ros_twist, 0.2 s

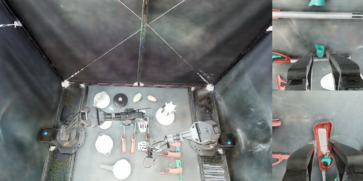R -58 -74 23, -1 0 -100, 7 100 0, 21. L 103 -55 16, 0 -20 -98, 100 2 -1, 22. Camera -206 45 1264, 42 -2 -91, 2 -100 3

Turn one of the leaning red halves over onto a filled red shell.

right_twist: {linear: {x: -0.001, y: 0.002, z: 0.043}, angular: {x: 0.01, y: 0.00, z: 0.01}}
right_gripper: {position: 0.021}
left_twist: {linear: {x: 0.002, y: 0.008, z: 0.043}, angular: {x: 0.00, y: 0.00, z: 0.00}}
left_gripper: {position: 0.022}
